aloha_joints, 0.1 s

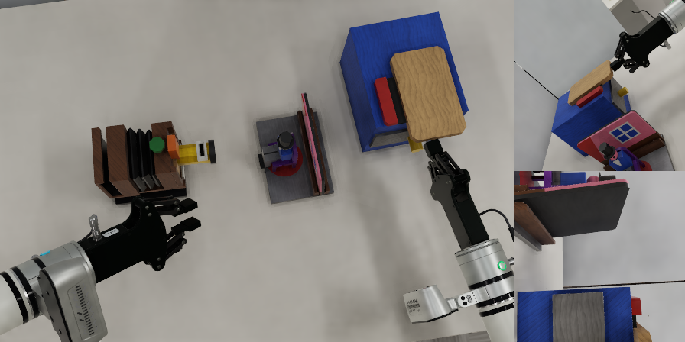R joints -8 114 -130 -42 -151 63 90, 376 -239 123, 98 19 0, 0 0 100, 0. L joints -14 -75 140 87 23 29 -19, 324 87 163, 37 -82 -44, -76 0 -65, 20. Camera 168 24 921, 26 -4 -97, -14 -99 0
[-0.251, -1.316, 2.445, 1.510, 0.407, 0.507, -0.327, 0.34, -0.143, 1.997, -2.264, -0.742, -2.644, 1.104, 1.572, 0.00]

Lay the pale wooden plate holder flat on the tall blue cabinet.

[-0.251, -1.316, 2.445, 1.510, 0.407, 0.507, -0.327, 0.33, -0.086, 2.007, -2.242, -0.715, -2.628, 1.079, 1.579, 0.00]
